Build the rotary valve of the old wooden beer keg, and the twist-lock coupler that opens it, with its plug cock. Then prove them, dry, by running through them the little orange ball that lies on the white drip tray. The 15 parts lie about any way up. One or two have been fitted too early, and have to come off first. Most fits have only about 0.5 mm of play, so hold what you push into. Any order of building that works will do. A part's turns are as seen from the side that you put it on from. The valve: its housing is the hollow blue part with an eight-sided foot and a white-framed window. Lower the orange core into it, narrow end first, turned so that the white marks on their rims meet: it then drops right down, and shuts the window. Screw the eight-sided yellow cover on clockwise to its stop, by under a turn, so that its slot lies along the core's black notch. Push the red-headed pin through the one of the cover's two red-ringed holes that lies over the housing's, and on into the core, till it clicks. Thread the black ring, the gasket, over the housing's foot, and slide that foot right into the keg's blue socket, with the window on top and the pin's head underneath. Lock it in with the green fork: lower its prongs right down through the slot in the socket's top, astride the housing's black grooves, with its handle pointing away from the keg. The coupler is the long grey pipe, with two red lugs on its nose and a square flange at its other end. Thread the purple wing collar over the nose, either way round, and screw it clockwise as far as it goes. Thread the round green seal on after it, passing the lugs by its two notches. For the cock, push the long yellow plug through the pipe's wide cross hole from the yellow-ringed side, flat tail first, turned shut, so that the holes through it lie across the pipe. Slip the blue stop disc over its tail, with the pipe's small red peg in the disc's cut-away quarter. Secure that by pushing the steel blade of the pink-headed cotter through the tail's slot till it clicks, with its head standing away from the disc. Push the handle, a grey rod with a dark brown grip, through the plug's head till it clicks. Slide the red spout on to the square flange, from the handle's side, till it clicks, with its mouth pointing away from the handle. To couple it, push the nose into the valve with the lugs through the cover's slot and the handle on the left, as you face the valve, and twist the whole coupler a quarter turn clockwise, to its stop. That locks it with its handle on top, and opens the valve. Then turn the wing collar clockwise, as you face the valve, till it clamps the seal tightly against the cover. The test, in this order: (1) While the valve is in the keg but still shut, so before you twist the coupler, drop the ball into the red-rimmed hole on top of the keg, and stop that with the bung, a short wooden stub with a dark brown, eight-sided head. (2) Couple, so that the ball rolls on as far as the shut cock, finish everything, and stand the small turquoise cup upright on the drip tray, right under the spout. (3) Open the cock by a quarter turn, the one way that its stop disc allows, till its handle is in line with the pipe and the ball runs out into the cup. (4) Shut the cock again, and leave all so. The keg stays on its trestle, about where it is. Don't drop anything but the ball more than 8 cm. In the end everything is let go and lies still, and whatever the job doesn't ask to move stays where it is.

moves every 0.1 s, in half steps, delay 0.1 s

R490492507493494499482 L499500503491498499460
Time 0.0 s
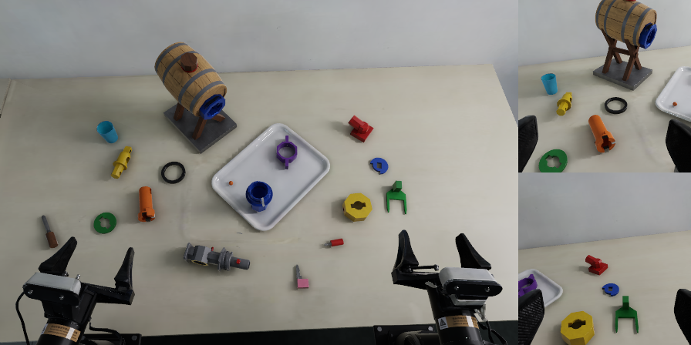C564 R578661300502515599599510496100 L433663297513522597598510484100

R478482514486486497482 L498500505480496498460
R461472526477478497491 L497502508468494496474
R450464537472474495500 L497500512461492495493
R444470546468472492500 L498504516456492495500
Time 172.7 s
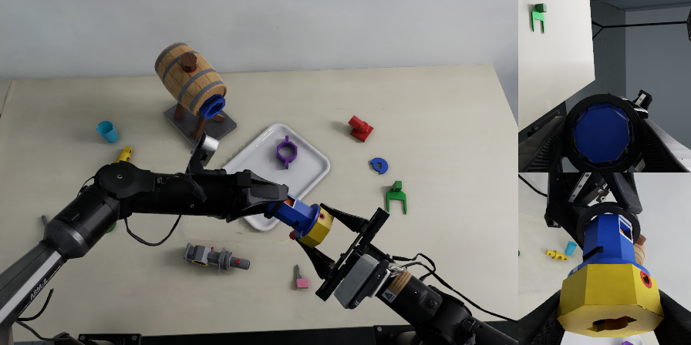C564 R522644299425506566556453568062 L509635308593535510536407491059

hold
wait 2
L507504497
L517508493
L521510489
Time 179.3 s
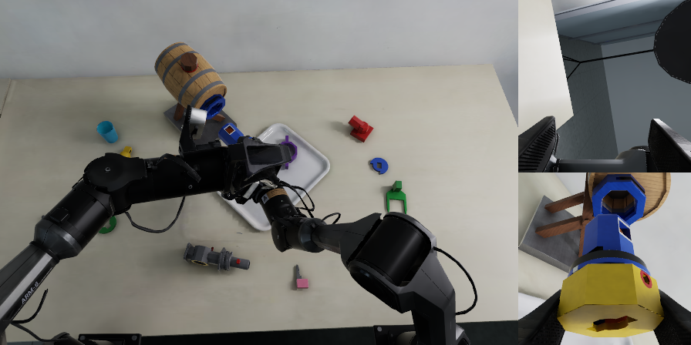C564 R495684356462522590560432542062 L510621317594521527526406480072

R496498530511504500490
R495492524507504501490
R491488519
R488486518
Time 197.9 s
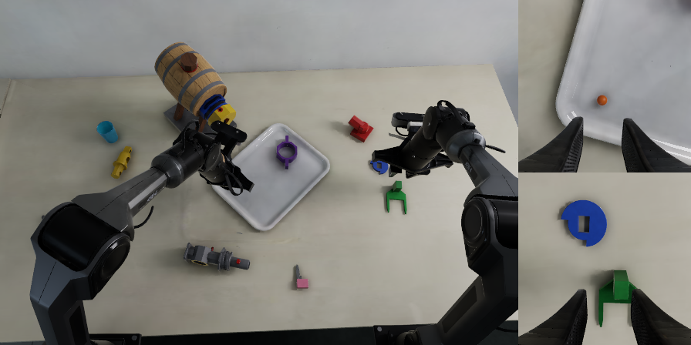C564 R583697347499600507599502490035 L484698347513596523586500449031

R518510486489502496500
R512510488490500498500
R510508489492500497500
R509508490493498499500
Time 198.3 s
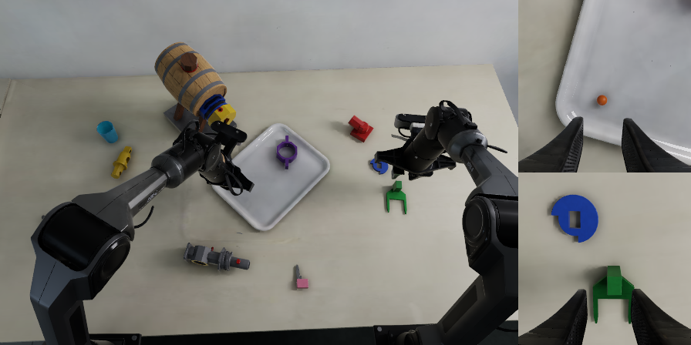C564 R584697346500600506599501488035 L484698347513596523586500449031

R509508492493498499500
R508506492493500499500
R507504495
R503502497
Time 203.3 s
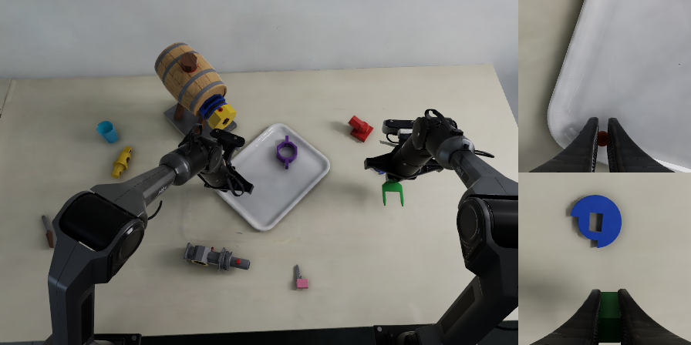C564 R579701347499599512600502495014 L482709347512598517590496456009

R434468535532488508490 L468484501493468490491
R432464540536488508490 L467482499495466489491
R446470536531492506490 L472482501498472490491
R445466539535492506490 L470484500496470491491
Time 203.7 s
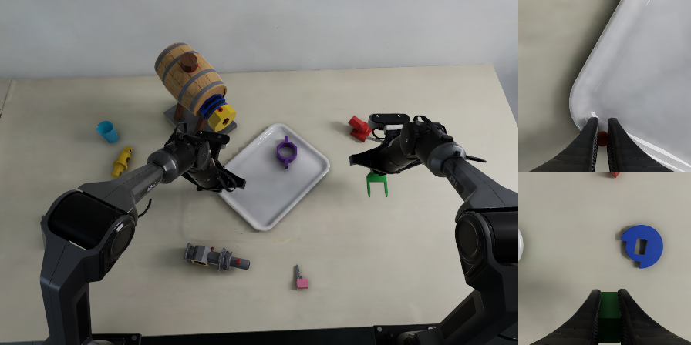C564 R569696352494596528600505502014 L477709346514598513596490473009

R440462543538494508490 L470480502497466488491
R451468538534496507490 L476480506498470490491
R451462543534496507490 L477476508500468489491
R446458545536496508490 L475472508502466488491
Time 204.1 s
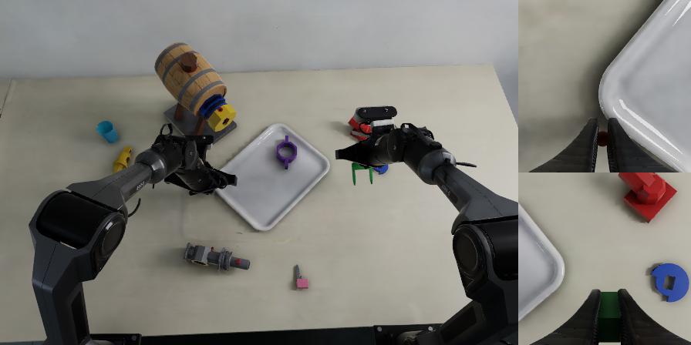C564 R561692357491590542599507508014 L473710344516598510598485488009

R454462540532498508490 L480472509502470490491
R450456541534496509490 L479472511502468490491
R445452543537496510490 L480470513503466488491
R451456538533496510490 L480472515504470489491
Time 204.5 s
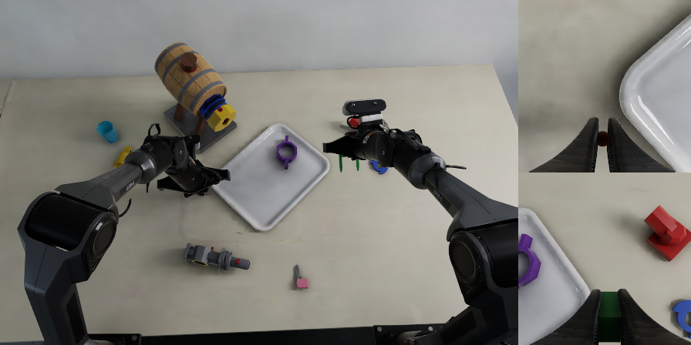C564 R552686363486580558599508514014 L469708343519598509598481507009

R449452539533496512490 L481470517506468489491
R443448540536494513490 L479468518506466489491
R450452537533494510490 L482468519507468491491
R448448536534494509490 L482468519507468491491
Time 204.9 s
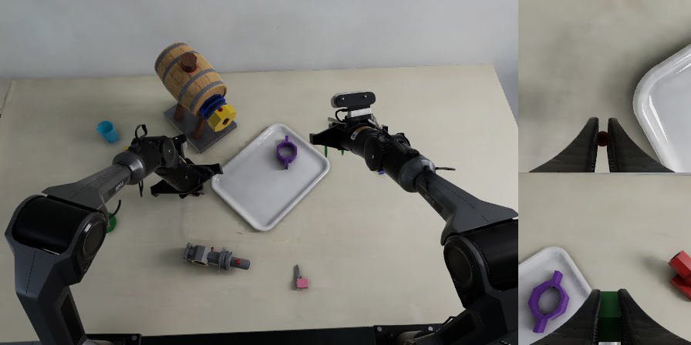C564 R543680369479568570598511518014 L466707342522597509594476524009

R442448536534492509490 L480466519509466490491
R445452535533492510490 L482468519509468490491
R441450534533490512490 L481466521509466490491
R434448533535488511490 L481464521509466490491
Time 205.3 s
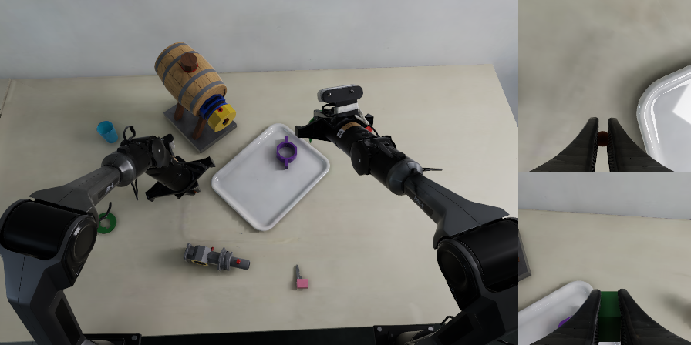C564 R534673374473554579596512525014 L463705343524596512588473540009

R437448531533488512490 L483466521509468490491
R436446528533488512490 L481464521509466490491
R430444524533488512490 L481464521509466490491
R433448522531488511490 L481464521509468490491
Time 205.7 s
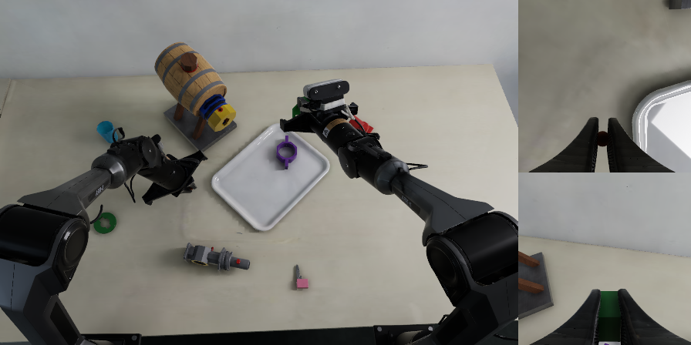C564 R524666377465539585594512533014 L461702343527595516578469555009

R430448519533488512490 L481462521509466490491
R426446515533486512490 L482462523509466490491
R431450512533486512490 L482462523509468490491
R430448509533486512490 L482462523510466489491
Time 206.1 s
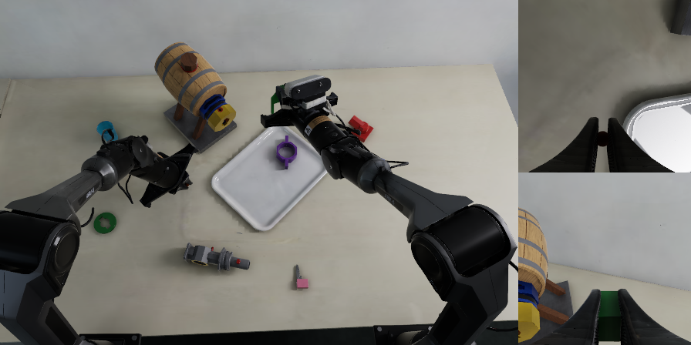C564 R512659379456523587590512542014 L459700344528594520566466567009

R425448504533484512490 L479460522510466489491
R429452502531484511490 L481462521510468489491
R427452497533484510490 L479458522510464487491
R421454493533482512490 L478456525509460485491
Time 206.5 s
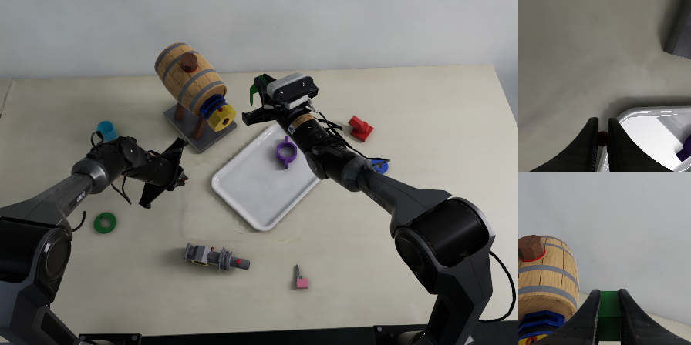C564 R501653380448507585585509551014 L457697345530592525551462577009

R443464494526488510490 L481460521510468489491
R449468492524488509490 L482458523510466489491
R450470489523488508490 L480456524512462486491
R447468488525488509490 L478450525510456483491
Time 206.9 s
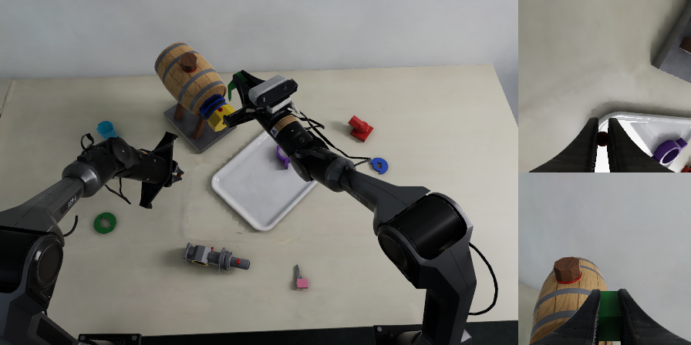C564 R490648378441495581580507559014 L455693346531590531534459585009

R443468483525488509490 L476446526511454480491
R450480485523488508490 L477444527510454478491
R455490487520490507490 L479444527510454478491
R467516495515494504490 L479442527510456478491
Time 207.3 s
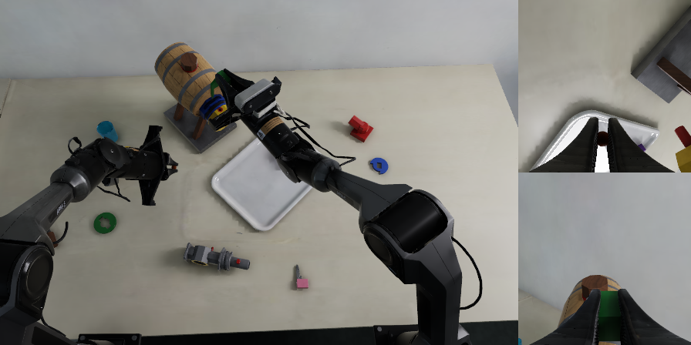C564 R482646376436484575576504565014 L452688348532586539508456590009

R482538503511498504490 L481442526509456476491
R493530505507500501490 L482442525510456474491
R498512505 L482440525510456474491
R501494502505500502490 L485440526510458472491
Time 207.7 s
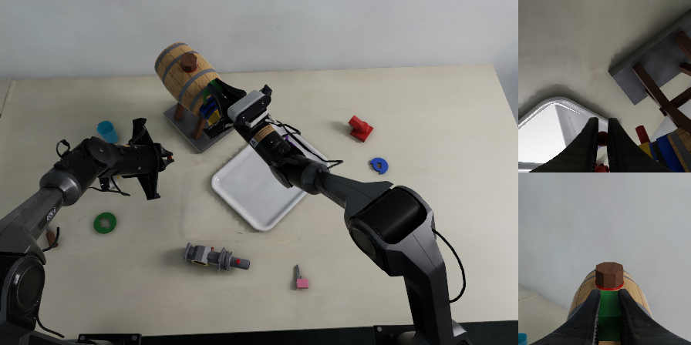C564 R478652376434482573574502567014 L451682351534582547481457588009

R501486502506500504490 L488438527508460473491
R501488502506500504490 L492436527507460471491
R502488504506500504490 L495434528508462468491
R503492503 L499426533509464466491
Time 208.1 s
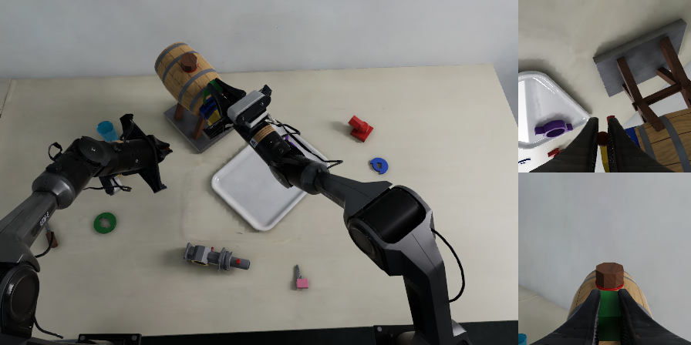C564 R478652376434481573574502567014 L451678352535577552459462583009

R503496503 L505422537510466463491
L514420538508468462491
L520420537507472460491
L531422537505478461491
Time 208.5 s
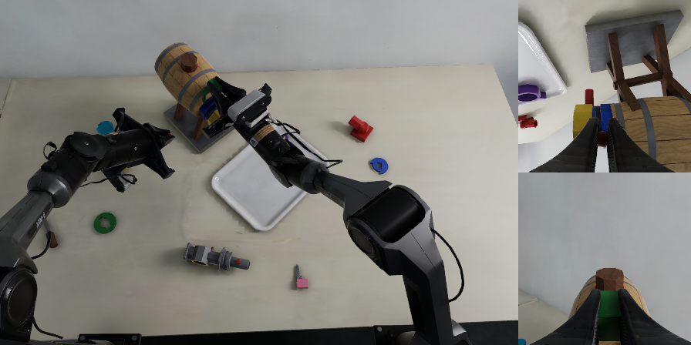C564 R478650376435479573574501567014 L454671356540571559438473574009

L536428532504486463491
L535440526504490468491
L534456518502496475491
L529464516503500481491
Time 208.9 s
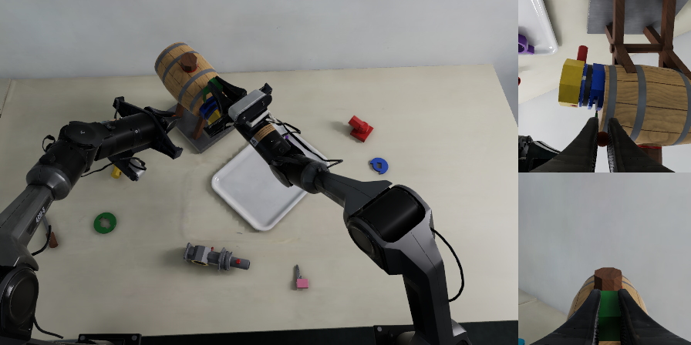C564 R478650376435479573574501567014 L459662361547561564426488566009

L525468513503500486491
L521470513503500488491
L518472512502500490491
L516472511502500490491
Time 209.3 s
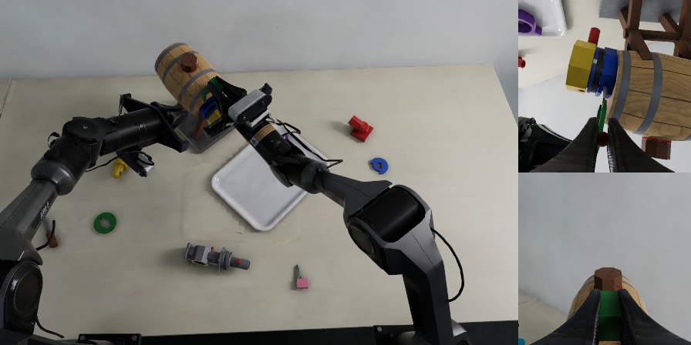C564 R478650376435479573574501567014 L463660363552557563425495566009

L516472511502500490491
L516472511504500489491
L512474508506500493491
L507476506505500496491
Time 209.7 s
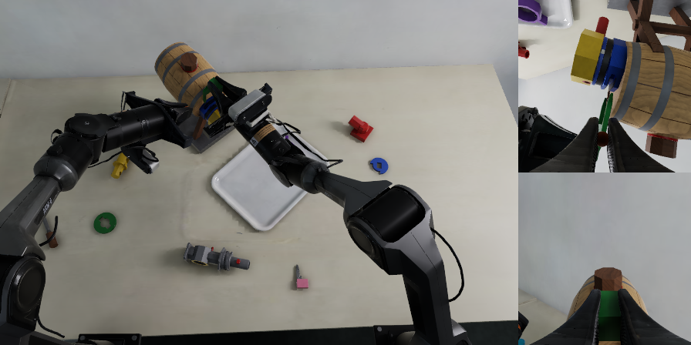C564 R478650376435479573574501567014 L466658364555555562425500566009

L502478506
L501480506
L500482504
L500482504
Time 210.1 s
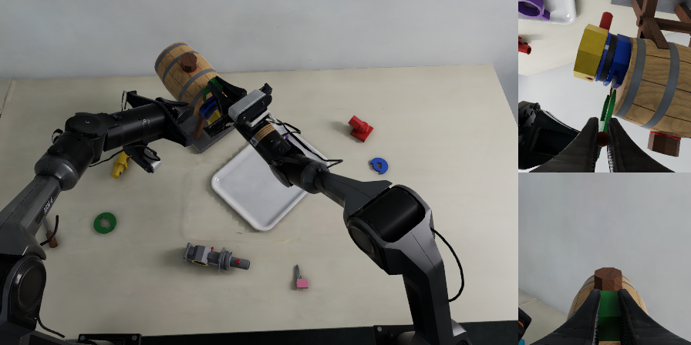C564 R478650376435479573574501567014 L467658364556554562425501567009

L499484503
L499488503
L498490501
L498492501
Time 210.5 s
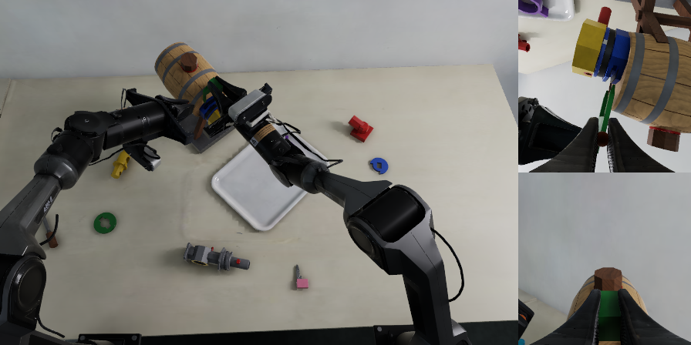C564 R478650376435479573574501567014 L467656365556554563426500567009

L498494501
L497496499
L499496498
hold
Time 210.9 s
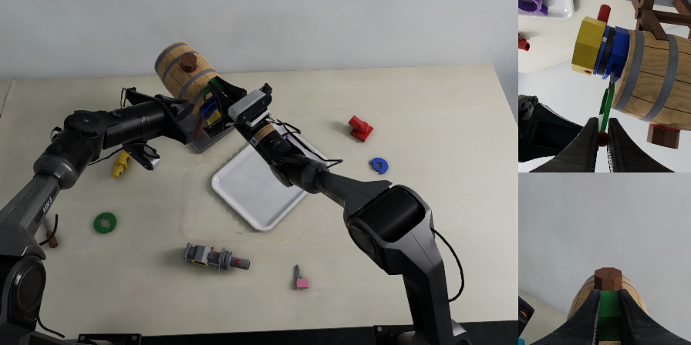C564 R478650376435479573574501567014 L467656365556553563426500567009

hold
hold
hold
R497502499499502498490
R497506499498502494490
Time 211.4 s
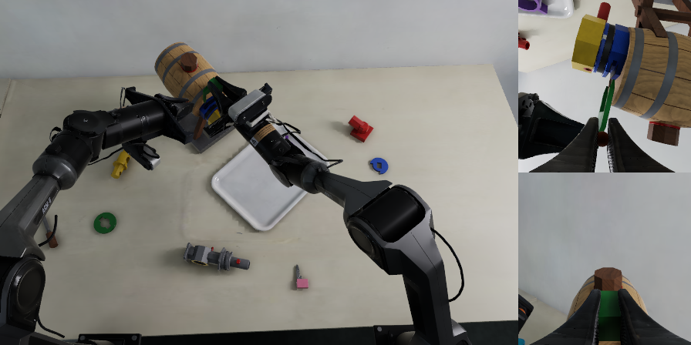C564 R478650376435479573574501567014 L467655365556553563426500567009

R497510499
R497514499
R497512499
R497510499
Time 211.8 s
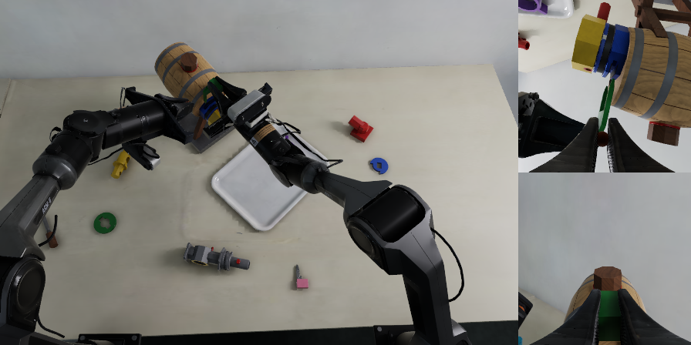C564 R478651376435479573574499567014 L467655365556553563426500567009

R497510499
R497510499
R497510499
R497508499
R497506499
R500504500
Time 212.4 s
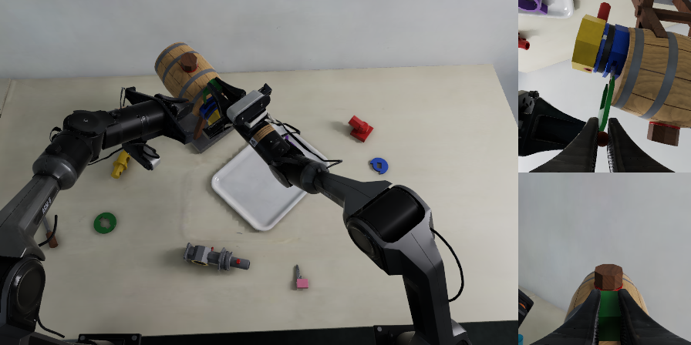C564 R478651376435481573575500567014 L467655364556553563426500567009

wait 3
R502504499
R503506501
R503508501
R501508502
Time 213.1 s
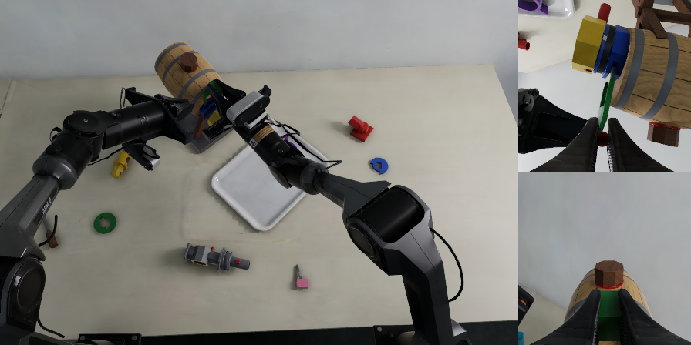C564 R478653376434482573575500567014 L467656364556553563426500567009

R501506502
R501504502
R501500502
R501500502
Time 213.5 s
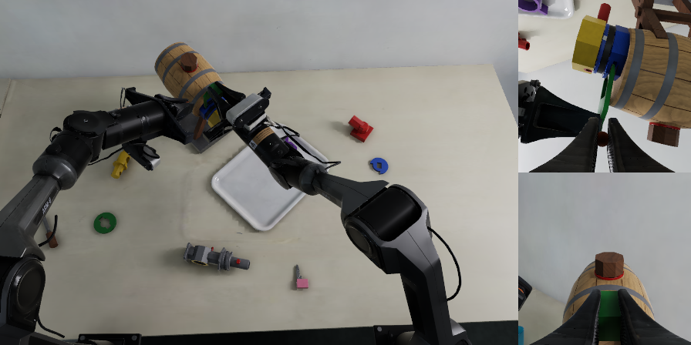C564 R478655376434483573575500567014 L467656364556553563426500567009

hold
hold
R501496502
R503496501
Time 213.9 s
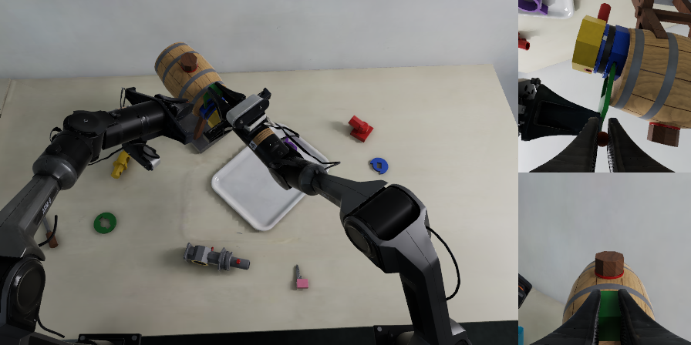C564 R478655376434482573575500567014 L467656364556553563426500567009

R503496501
R501496502
R501496502
R501496502
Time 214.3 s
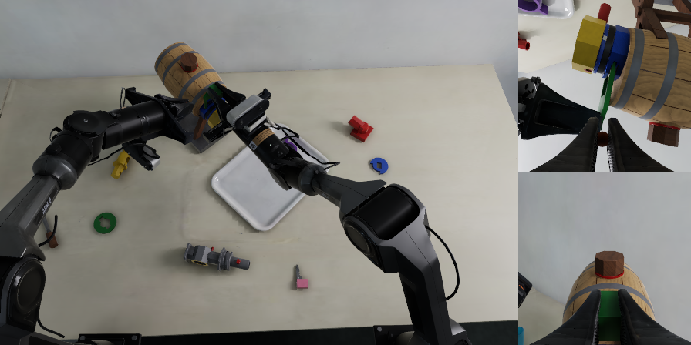C564 R478655376434482573575500567014 L467656364556553563426500567009

R503494501
R503494501
R503494501
R500494500
R500496500
R498500501
R498506501
R497512503
R497520503
R497524503
R497526503
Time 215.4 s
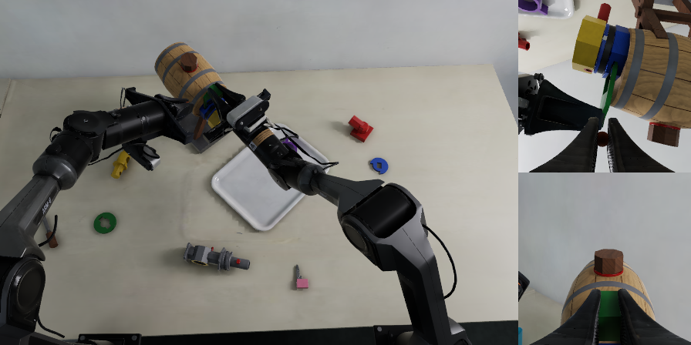C564 R477656377435480573574500567014 L467656364556553563426500567009

R495532504
R493538505
R493538505
R493540505
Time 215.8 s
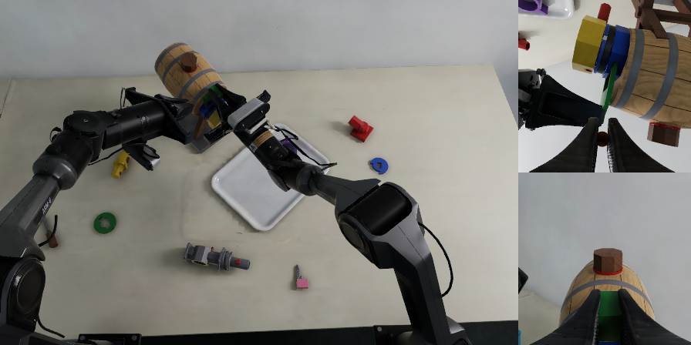C564 R477658377435479573574500567014 L467656364556553563426500567009

R494530502
R496524502
R496522502
R498518501
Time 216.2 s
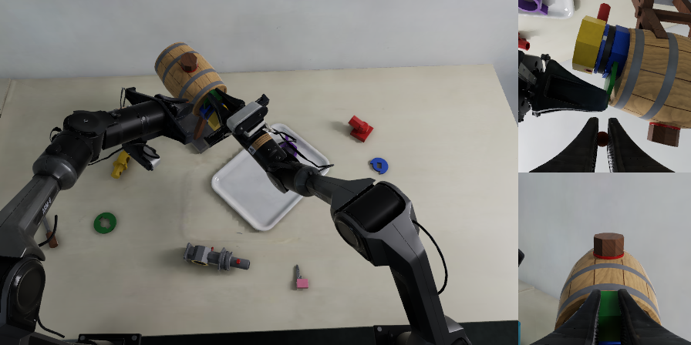C564 R477662378435480573574500567014 L467656364556553563426500567009

R498516501
R498514501
R498514501
R498512501
R498512501
R498510501
R498510501
R498508501
R497508499
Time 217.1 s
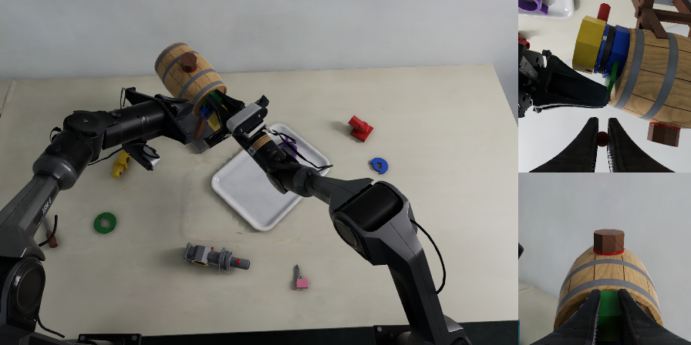C564 R477663378435480573575500567014 L467656364556553563426500567009

R500506500
R500506500
R500506500
R500504500
R500504500
R500504500
R500504500
hold
R500504500
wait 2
R498506501
R498510501
R498512501
R498514501
R498514501
R498512501
R498512501
R498512501
R498510501
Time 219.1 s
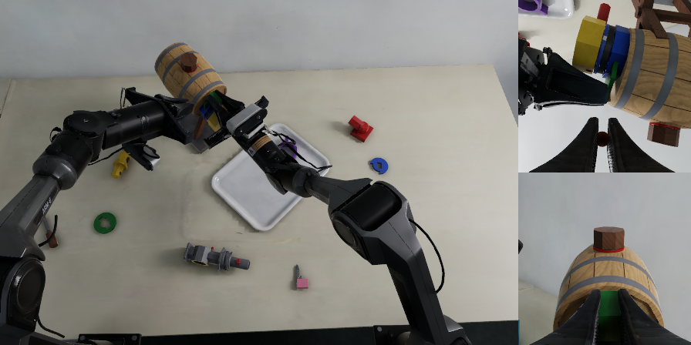C564 R477663378435480573575500567014 L467656364556553563426500567009

R498508501
R498506501
R498506501
R498506501
R498506501
R498506501
R498506501
R498504501
R498504501
R498504501
R498504501
R498504501500500500515
R498504501500500500515
R500504500500500500511
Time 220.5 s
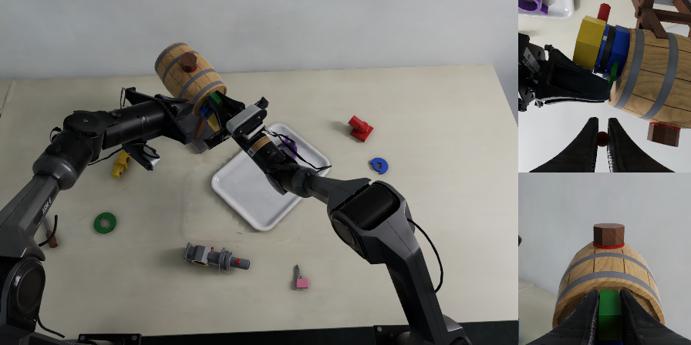C564 R477664378435480573575500567017 L467656364556553563426500567009

R501494497
R501494497
R501494497
R501494497
R508484492
R515472485
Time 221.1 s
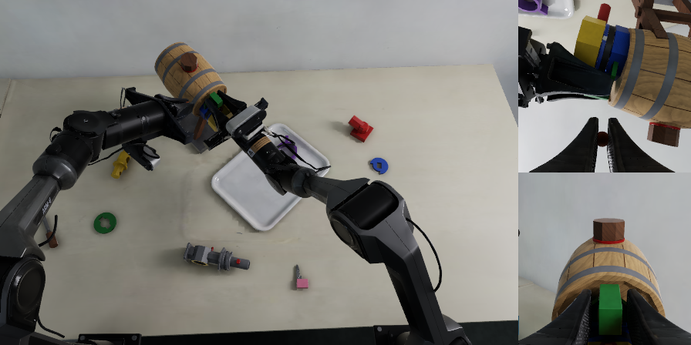C564 R476666378435481573575500567028 L467656364556553563426500567009

R528450468
R538422457
R530420469508500508500
R518434486510500509500
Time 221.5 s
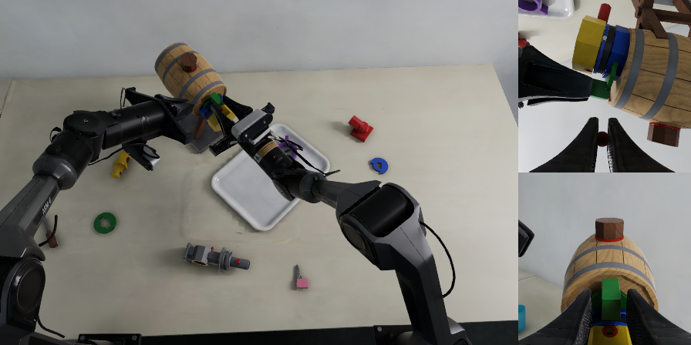C564 R480663373434485574575500566028 L467656364556553563426500567009

R509456496508500508500
R507466497507500506500
R506464498508500508500
R506462498509500507500
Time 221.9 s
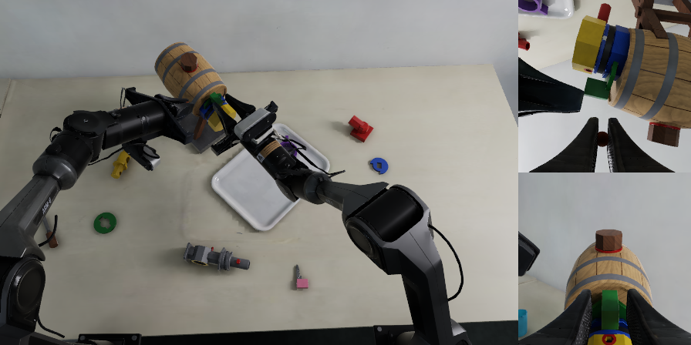C564 R481661372435485574575500566028 L467656364556553563426500567009

R506466498507500506500
R504474498506500504500
R502486499
hold
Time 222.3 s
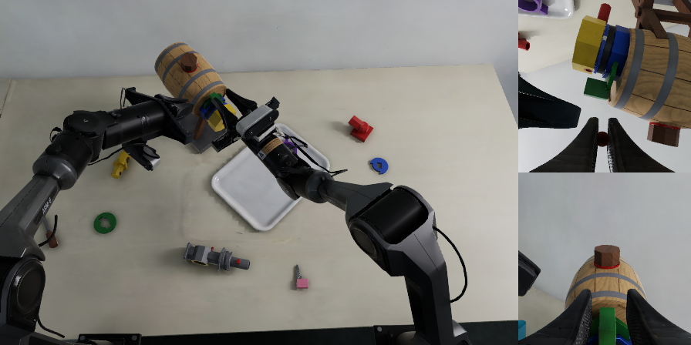C564 R482657372435481574575500566028 L467656364556553563426500567009

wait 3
L484500509499494498491
L470498515498488496491
L453496522497482493491
L445496528497478493491
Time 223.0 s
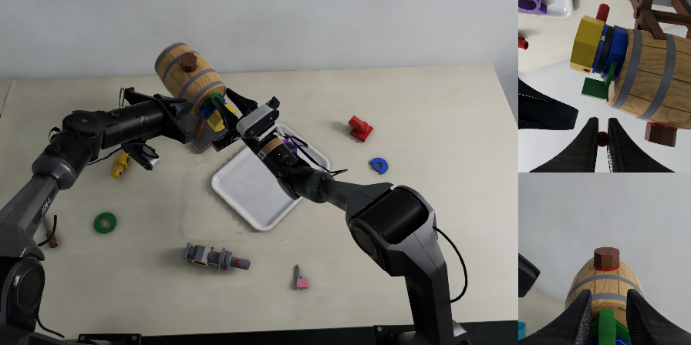C564 R482656372435480574575500566028 L466656365556553563425501566009

L447496527497478493491
L464496522499484494491
L469496520499488494491
L471496519500488496491
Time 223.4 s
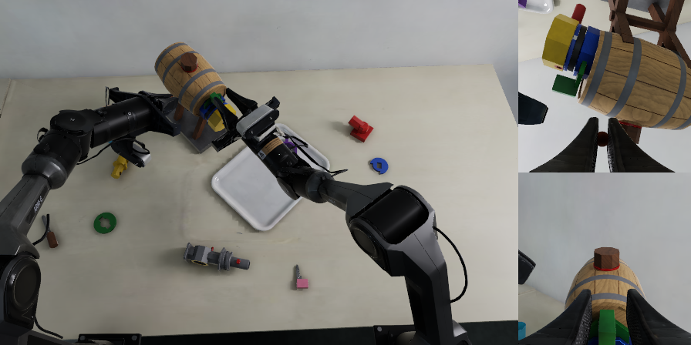C564 R482656372435480574575500566028 L459655367551553568419504558009

L470496517500488496491
L473498518498490496491
L475498517498490496491
L477498517500490496491
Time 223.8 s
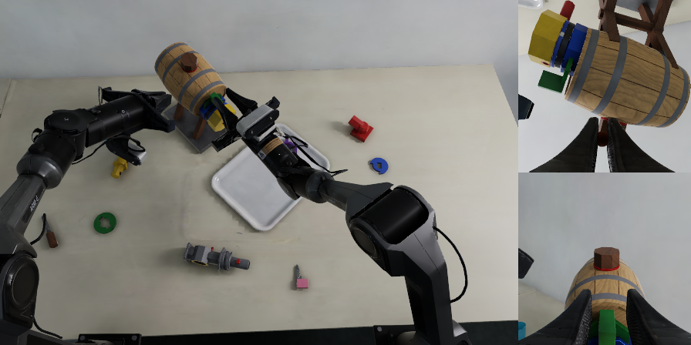C564 R482656372435480574575500566028 L456655369549552570416506554009

L476500515498490496491
L478500514498492496491
L484502513499494498491
L488502512
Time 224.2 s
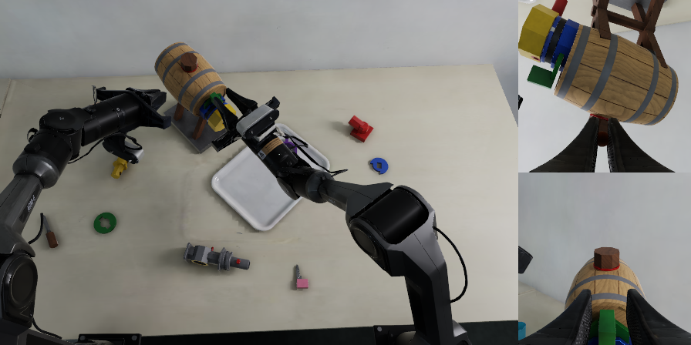C564 R482656372435480574575500566028 L453654370547552571414508551009

L491502510
L491502510
L491502510
L491502510
L493502509
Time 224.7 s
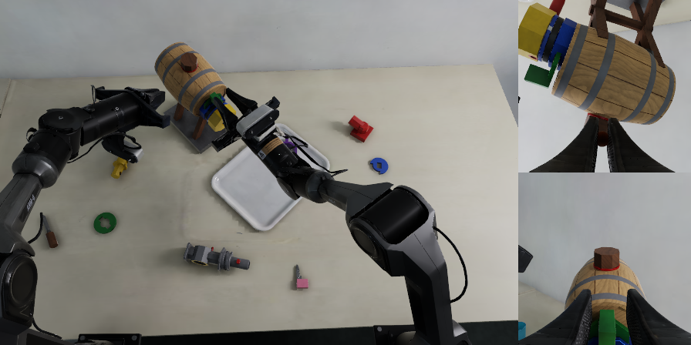C564 R482656372435480574575500566028 L452654370547552572414508550009

L496502506
hold
hold
hold
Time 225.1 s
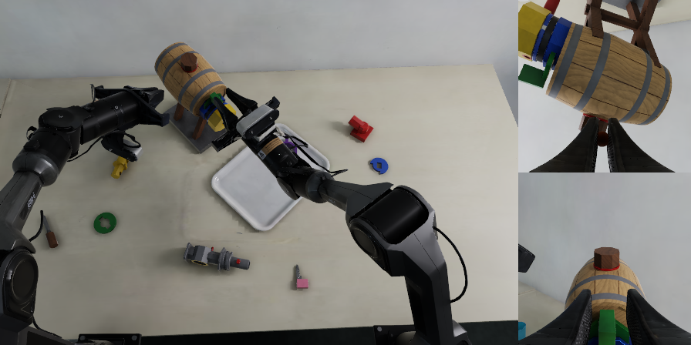C564 R482656372435480574575500566028 L452654371546552572413508550009

R484498513494498496525
R470496526486496493525
R460494535479496487513
R462502534477496486500
